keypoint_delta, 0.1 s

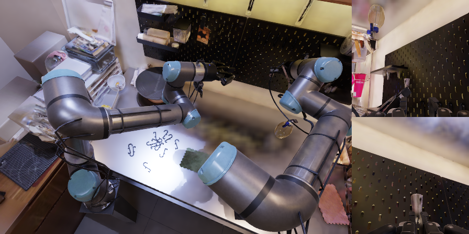R 456 617 678, -4 67 74, -100 0 -5, 10. L 255 599 638, 91 29 29, -30 -1 95, 33. Camera 1038, 0 83 56, 100 0 0

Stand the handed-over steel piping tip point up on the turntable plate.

R408499493452500497472500490 L500500500502500495499500504
